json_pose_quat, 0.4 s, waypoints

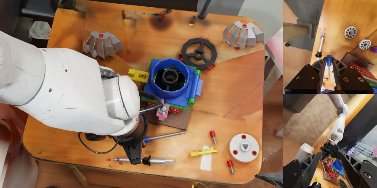R 205 -189 214, 37 93 7, 69 -33 64, 51. L 348 15 58, 4 -21 -98, 98 18 0, 13. Camera 95 19 924, 39 -1 -92, -2 -100 0
{"right": {"position": [0.205, -0.189, 0.214], "rotation": [0.178, -0.398, -0.552, -0.710], "gripper": 0.051}, "left": {"position": [0.348, 0.015, 0.058], "rotation": [0.081, 0.636, 0.765, -0.068], "gripper": 0.013}}

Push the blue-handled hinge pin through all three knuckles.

{"right": {"position": [0.204, -0.189, 0.215], "rotation": [0.179, -0.398, -0.552, -0.711]}, "left": {"position": [0.316, -0.029, 0.106], "rotation": [0.108, 0.441, 0.890, -0.047], "gripper": 0.000}}
